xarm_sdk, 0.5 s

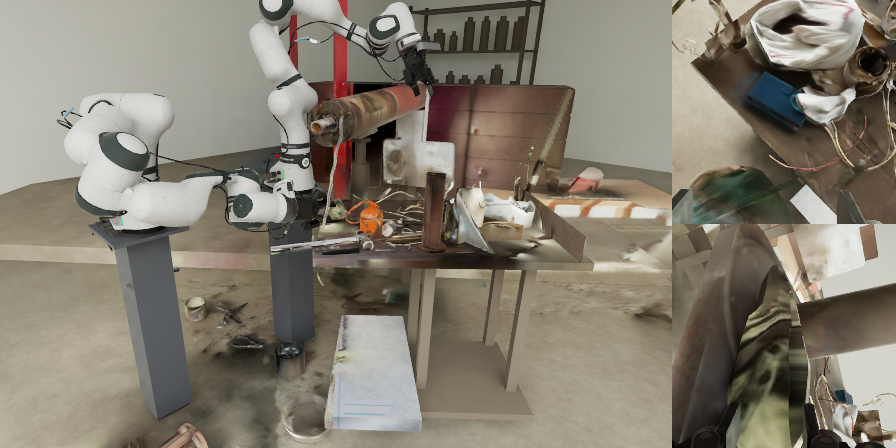R 338 173 39, -2 96 -27, 27 26 93, 42. L 352 648 386, 47 -2 -88, -1 -100 1, 89. Camera 1351 -770 505, -68 65 -35, 69 72 0
right.set_servo_cartesian([337.7, 173.0, 39.5, 106.0, -15.3, 177.0])
right.set_gripper_position(403)
left.set_servo_cartesian([352.2, 647.6, 386.1, 179.2, -27.8, -0.2])
left.set_gripper_position(849)

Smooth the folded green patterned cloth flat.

right.set_servo_cartesian([334.1, 174.9, 40.1, 105.7, -15.9, 177.3])
right.set_gripper_position(399)
left.set_gripper_position(850)
